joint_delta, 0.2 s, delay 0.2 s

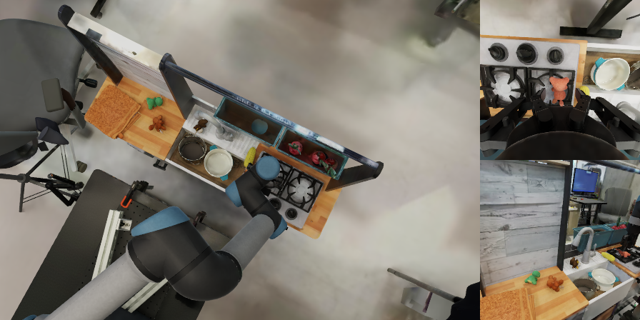R joints -202 -5 63 -148 -90 -207, 727 -153 248, 0 0 -100, -8 100 0, 66. Camera 595 -127 1615, 10 6 -99, 48 -88 0

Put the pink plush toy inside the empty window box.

R500519482499500513501
